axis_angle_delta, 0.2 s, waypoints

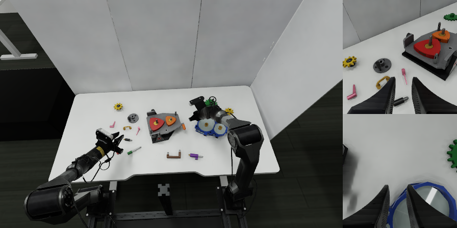R 429 -183 84, 50 19 -85, 42 -91 4, 21. L 271 223 157, 78 -44 -44, -53 -84 -12, 20. Camera -154 -43 970, 56 1 -83, -2 -100 -2

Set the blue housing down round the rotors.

right position: -0.3 -4.3 -1.4; rotation: -0.16 0.97 0.16 3.3; gripper: 2.0
left position: 0.0 0.0 -0.1; rotation: 0.56 0.83 0.08 0.1; gripper: 2.0
